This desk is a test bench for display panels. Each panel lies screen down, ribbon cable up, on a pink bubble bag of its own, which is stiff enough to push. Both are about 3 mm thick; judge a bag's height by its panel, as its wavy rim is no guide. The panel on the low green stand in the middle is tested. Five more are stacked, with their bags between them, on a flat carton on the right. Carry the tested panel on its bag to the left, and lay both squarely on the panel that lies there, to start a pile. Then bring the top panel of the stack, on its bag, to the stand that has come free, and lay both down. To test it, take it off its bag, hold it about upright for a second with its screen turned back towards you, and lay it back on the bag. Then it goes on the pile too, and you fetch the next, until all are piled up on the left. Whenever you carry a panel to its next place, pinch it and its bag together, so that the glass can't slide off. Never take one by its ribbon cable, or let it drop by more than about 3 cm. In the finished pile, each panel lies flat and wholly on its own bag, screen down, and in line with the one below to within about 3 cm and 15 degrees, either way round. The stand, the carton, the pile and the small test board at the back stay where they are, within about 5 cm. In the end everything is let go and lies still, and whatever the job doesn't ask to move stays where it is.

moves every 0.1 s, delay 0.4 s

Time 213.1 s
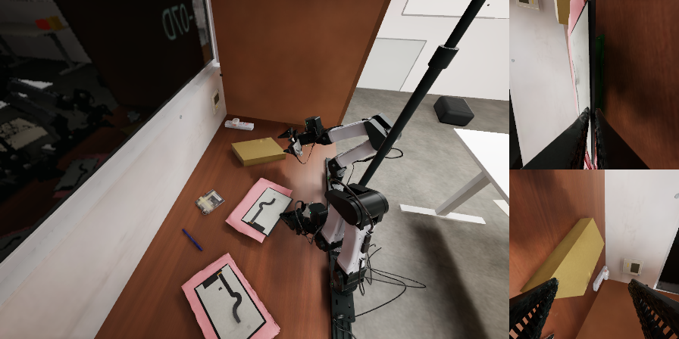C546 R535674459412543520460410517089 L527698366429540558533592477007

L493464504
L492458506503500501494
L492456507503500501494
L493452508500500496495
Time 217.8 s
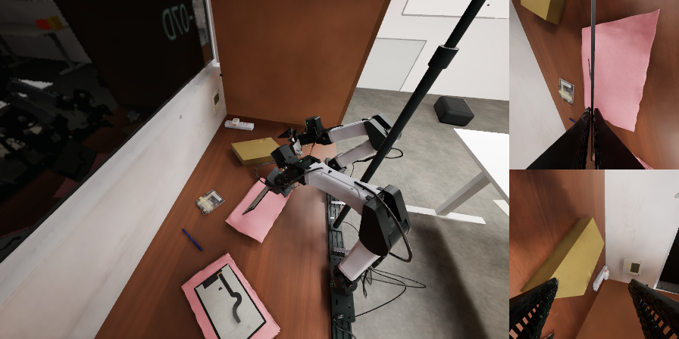C546 R535674459412543520460410517089 L514665376461584538570554453003

L504524485509493522497
L503526485507494521497
L501525486503494516497
L501530484497495509497
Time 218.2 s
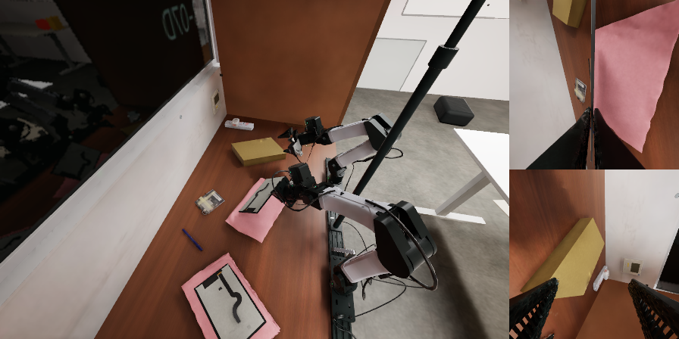C546 R535674459412543520460410517089 L517671376442563551554577467003

L501525485495496505497
L502516489498497503497
L502509491499497503497
L503507491499497502497
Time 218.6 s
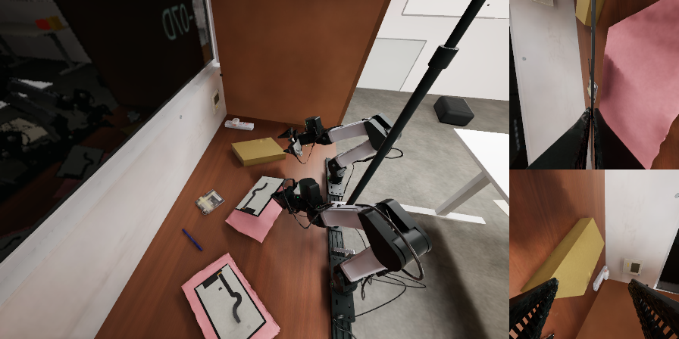C546 R535674459412543520460410517089 L517677376429543556538590479003

L503505492499498502497
L503503492
L504503492
L504504492
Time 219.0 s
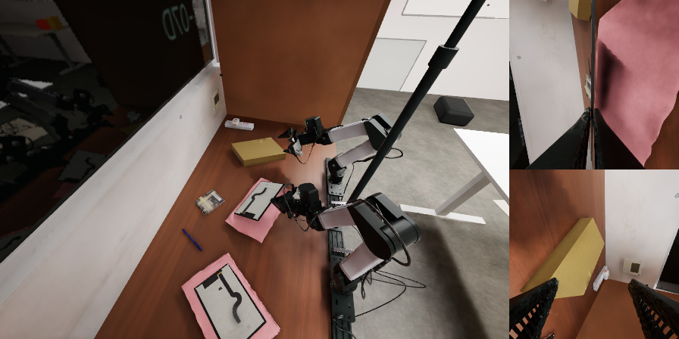C546 R535674459412543520460410517089 L516682374428542554536591478003

L503502494
L500499496
L500501498501499500517
L500503499501499500517
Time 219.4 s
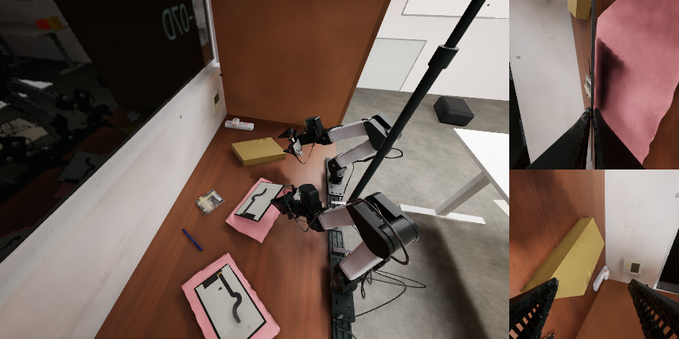C546 R535674459412543520460410517089 L517683374427542554535591477003

L501508499500499500512
L503515498
L506524496
L508529494
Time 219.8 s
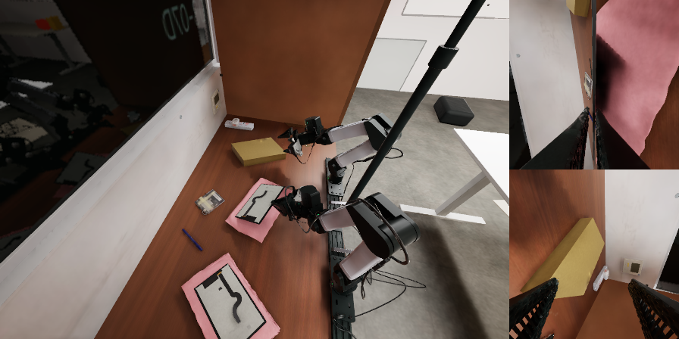C546 R535674459412543520460410517089 L517683372426541553534591478013

L508532494498500497500
L507532494498500497500
L505523496498500497500
L505517496498500497500
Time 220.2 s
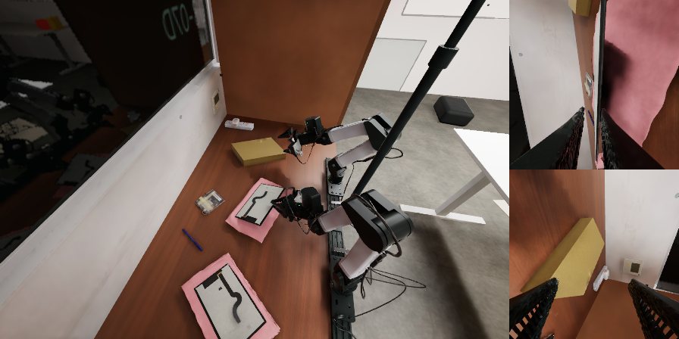C546 R535674459412543520460410517089 L518686372425539553533592479019

L508508495
L511505493
L513502491501501499500
L513497491
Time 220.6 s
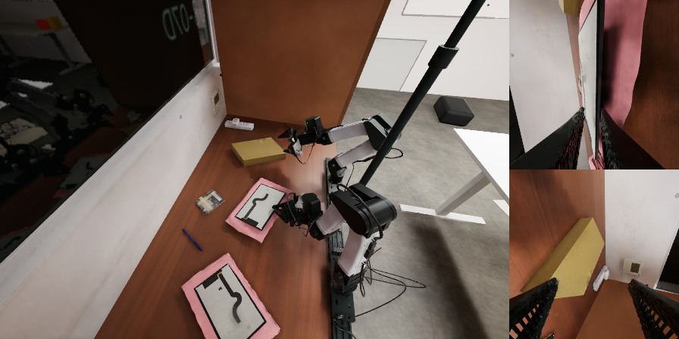C546 R535674459412543520460410517089 L519693371425540553534592478019

L514494491503502501500
L514492492504504501500
L511495493502503501500
L508496496501503501500
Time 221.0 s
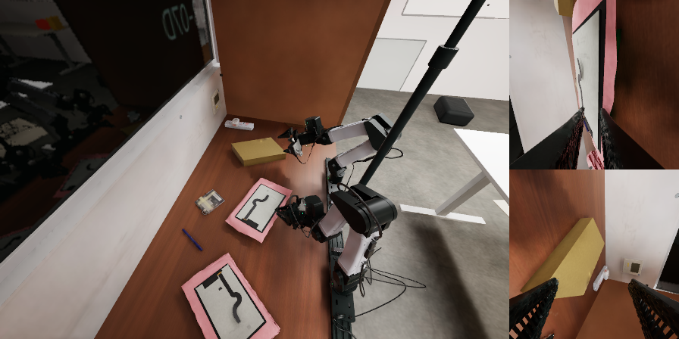C546 R535674459412543520460410517089 L523695369426542553534591476019

L504497499
L502498500
L502499500
hold
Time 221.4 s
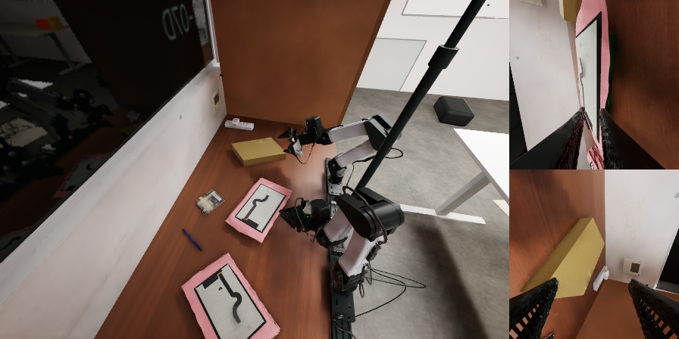C546 R535674459412543520460410517089 L527694366427539556532592477019

hold
hold
hold
hold
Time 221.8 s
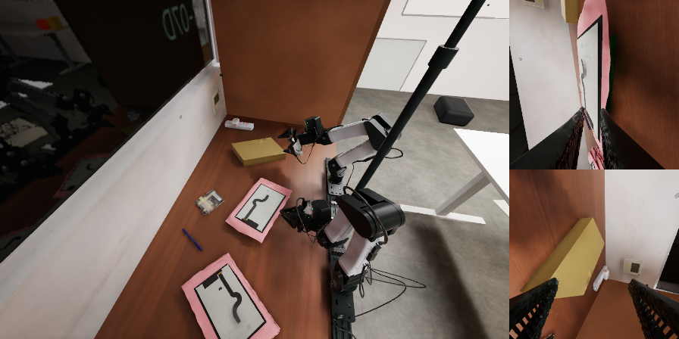C546 R535674459412543520460410517089 L527693366427538557531593478019

hold
hold
L501505500500500499518
L500508500500500499518
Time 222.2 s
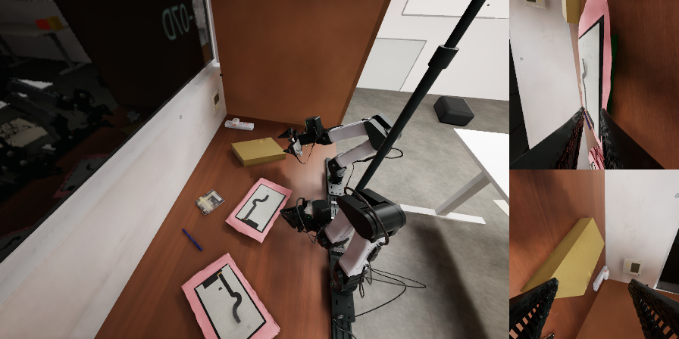C546 R535674459412543520460410517089 L527693366427537557530593478019

L500518499499500499508
L500530497
L498530497496499498500
L496524498496500498500
L489511505
